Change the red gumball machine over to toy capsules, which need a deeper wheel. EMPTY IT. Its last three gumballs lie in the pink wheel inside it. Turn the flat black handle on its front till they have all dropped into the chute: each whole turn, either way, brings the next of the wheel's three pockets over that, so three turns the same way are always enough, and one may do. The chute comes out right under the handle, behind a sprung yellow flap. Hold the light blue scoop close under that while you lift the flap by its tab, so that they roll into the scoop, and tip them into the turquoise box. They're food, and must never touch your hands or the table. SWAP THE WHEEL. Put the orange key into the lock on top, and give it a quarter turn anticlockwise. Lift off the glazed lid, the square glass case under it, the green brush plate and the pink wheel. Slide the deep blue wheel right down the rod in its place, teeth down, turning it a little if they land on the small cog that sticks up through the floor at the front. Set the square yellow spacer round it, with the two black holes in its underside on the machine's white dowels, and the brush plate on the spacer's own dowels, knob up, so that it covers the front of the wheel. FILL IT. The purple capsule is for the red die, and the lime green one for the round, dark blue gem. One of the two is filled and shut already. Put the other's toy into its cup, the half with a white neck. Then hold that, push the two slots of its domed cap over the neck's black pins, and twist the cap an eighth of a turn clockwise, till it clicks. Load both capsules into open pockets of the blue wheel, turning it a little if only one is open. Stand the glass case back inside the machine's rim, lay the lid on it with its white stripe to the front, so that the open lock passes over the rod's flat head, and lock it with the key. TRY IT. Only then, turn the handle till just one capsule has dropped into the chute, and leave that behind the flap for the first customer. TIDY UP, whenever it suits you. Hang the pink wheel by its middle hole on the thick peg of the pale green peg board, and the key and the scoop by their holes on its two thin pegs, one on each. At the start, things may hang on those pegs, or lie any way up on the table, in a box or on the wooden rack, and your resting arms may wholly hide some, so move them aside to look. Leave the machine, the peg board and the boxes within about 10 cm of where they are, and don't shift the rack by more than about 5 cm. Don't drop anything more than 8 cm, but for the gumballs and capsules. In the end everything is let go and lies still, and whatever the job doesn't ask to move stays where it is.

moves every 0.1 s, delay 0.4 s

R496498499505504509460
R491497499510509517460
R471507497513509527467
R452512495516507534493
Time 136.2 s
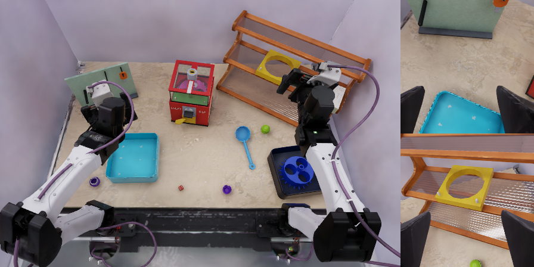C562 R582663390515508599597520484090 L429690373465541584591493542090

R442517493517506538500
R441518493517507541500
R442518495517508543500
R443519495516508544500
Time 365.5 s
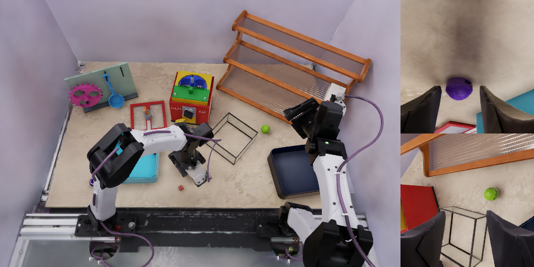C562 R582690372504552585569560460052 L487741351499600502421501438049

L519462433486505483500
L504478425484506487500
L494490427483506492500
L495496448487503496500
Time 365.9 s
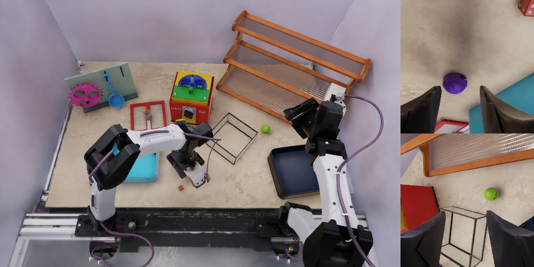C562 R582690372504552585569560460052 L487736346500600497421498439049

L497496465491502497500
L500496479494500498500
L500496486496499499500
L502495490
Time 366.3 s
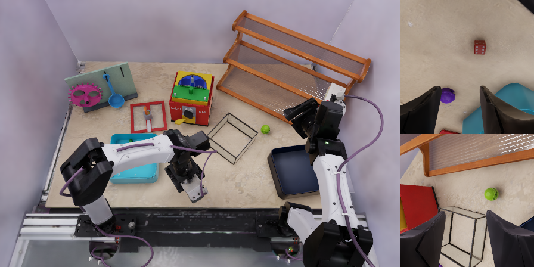C562 R582690372504552585569560460052 L489729326513598483416502446049

L501496491
L501496492
L501496492
L501496493
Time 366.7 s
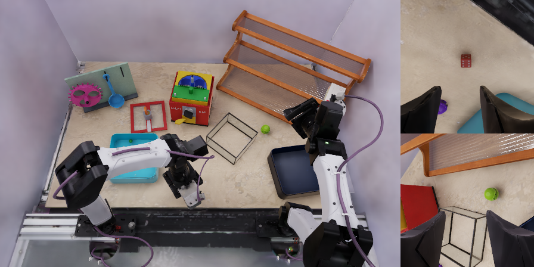C562 R582690372504552585569561460052 L488729323514597480416501446049

L500496495
L499498498
hold
hold
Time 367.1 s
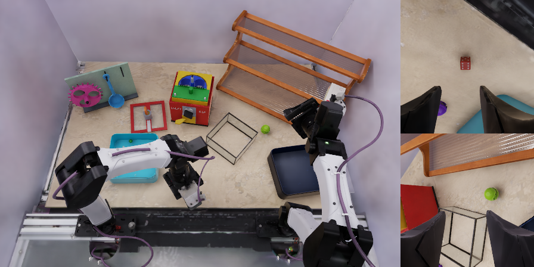C562 R582690372504552585569561460052 L489729321515597479416501446049

hold
hold
L501509499501500500486
L501517497501500500486
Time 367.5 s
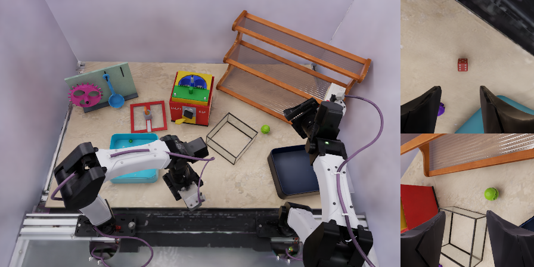C562 R582690372504552585569561460052 L489728320514597478416500445049

L500523495501500500489
L502524496
L505521500
L506519503
L505518504
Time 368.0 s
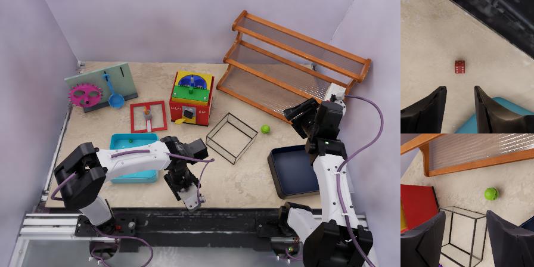C562 R582690372504552585569561460052 L488730319513597478416499445035

L503519503
L502519502
L502518502
L502517502
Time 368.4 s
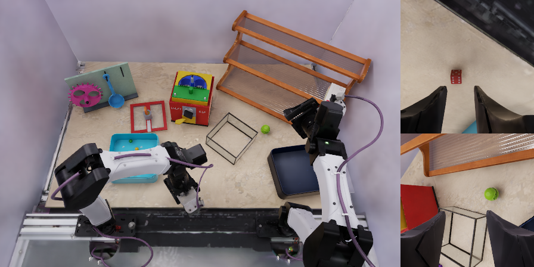C562 R582690372504552585569561460052 L488734318515596478416500445035

L502514502
L501511502
L501510502
L500509502
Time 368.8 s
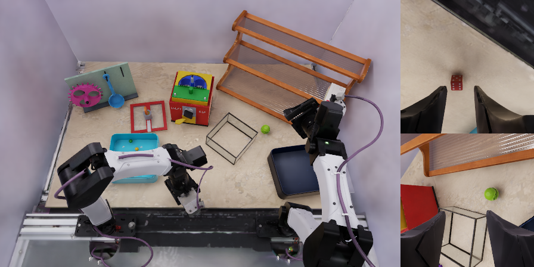C562 R582690372504552585569561460052 L488737318515596478416501445035

L500509501
L499509501
L499508501
L499505501
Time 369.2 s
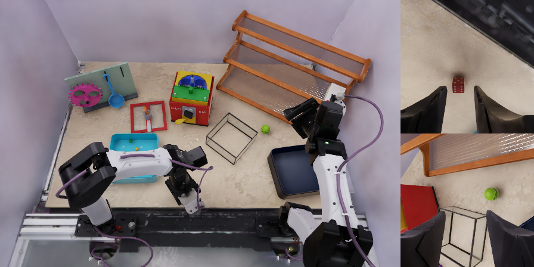C562 R582690372504552585569561460052 L489738318515596479416501445035

L500502502
hold
hold
hold
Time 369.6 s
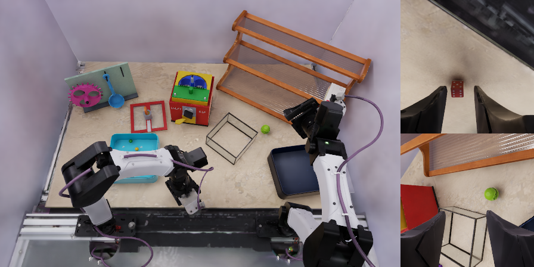C562 R582690372504552585569561460052 L488740318514596478416500445035

hold
L499500500500500501466
L499500500500500501466
L499500500500500500479
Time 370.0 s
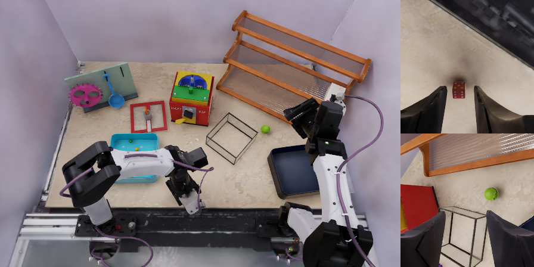C562 R582690372504552585569561460052 L489740318515596478416501445035

L499500500500500500488
L499500500500500500488
L499500500500500500488
L493493496498500503490
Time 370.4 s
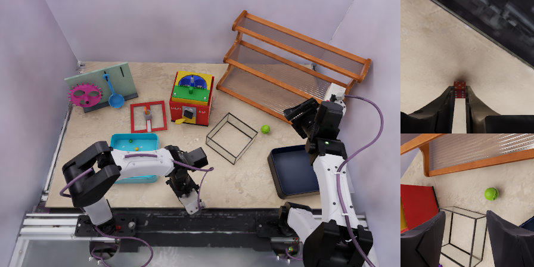C562 R582690372504552585569561460052 L489740319515597479416501445014

L487487493497500506490
L489472495497492505490
L493457497498485503490
L477446498501469501490
L456442496502457500490
L431446490501448502490
L416455488498444504490
